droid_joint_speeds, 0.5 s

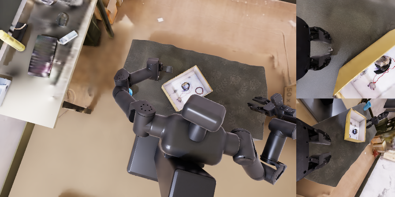R joints 28 -42 -38 -121 3 38 81, 325 -435 261, 35 44 -83, 78 -63 0, 34. L joints -45 43 -75 -86 0 43 -49, 412 231 16, 2 -14 -99, -99 -13 0, 43. Camera -11 201 1403, 15 4 -99, 26 -97 0

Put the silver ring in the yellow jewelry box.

[0.00, 0.00, 0.00, 0.00, 0.00, 0.00, 0.00, 0.58, 0.01, -0.02, 0.00, 0.05, 0.00, -0.03, 0.02, 0.48]
